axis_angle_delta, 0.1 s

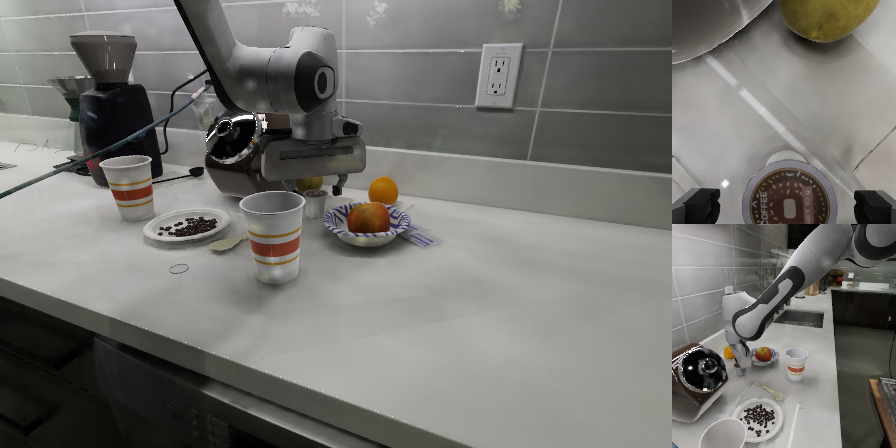R 678 -15 50, 0 1 -100, 70 -71 -1, 77. Camera 52 -349 296, 83 38 -41, 42 -91 0

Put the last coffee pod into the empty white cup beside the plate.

position: 0.1 0.0 0.0; rotation: -0.95 -0.03 0.32 0.7; gripper: 7.8
